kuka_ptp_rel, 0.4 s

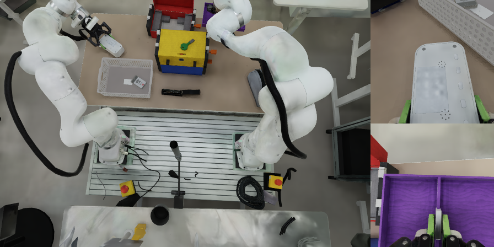R joints 73 3 -49 -114 -14 138 41, 614 -166 227, 45 -3 -89, -8 -100 0, 8. L joints 29 39 -13 -86 -23 82 149, 535 450 39, -45 -65 -61, -82 57 -1, 70. Camera -173 -29 1164, 22 1 -98, 4 -100 0

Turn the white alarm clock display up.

R: GRIP(0.3)
L: PTP_REL {A1 0.09, A2 -1.29, A3 0.02, A4 0.53, A5 -0.37, A6 -1.75, A7 -0.71}
L: GRIP(29.3)
